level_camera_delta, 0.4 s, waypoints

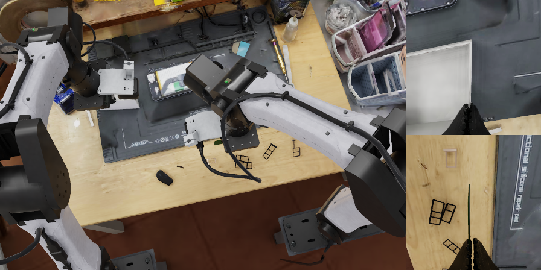R 32 789 232, 1 100 -1, -19 1 98, 5. L -241 807 325, 20 98 0, 3 -1 -100, 2. Camera 868, -4 96 29, 100 5 0

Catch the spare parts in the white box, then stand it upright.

R500500500500500500496 L517461466500497500498
